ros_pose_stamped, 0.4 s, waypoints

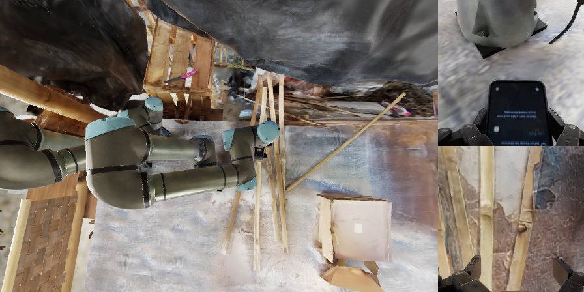R 186 -429 110, 0 0 -100, 2 100 0, 88. L 180 136 2, -48 28 -83, 53 85 -2, 76. Camera 36 -287 984, 15 4 -99, 6 -100 -3
right_pose: {position: {x: 0.1857, y: -0.4291, z: 0.1096}, orientation: {x: 0.010, y: 1.000, z: 0.001, w: 0.002}}
right_gripper: {position: 0.0876}
left_pose: {position: {x: 0.1795, y: 0.1358, z: 0.0017}, orientation: {x: -0.267, y: -0.919, z: -0.071, w: 0.280}}
left_gripper: {position: 0.0764}

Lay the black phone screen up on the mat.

right_pose: {position: {x: 0.1565, y: -0.4428, z: 0.0948}, orientation: {x: 0.013, y: 1.000, z: 0.002, w: 0.002}}
right_gripper: {position: 0.0666}
left_pose: {position: {x: 0.1813, y: 0.1353, z: 0.0150}, orientation: {x: -0.267, y: -0.919, z: -0.072, w: 0.281}}
left_gripper: {position: 0.0876}
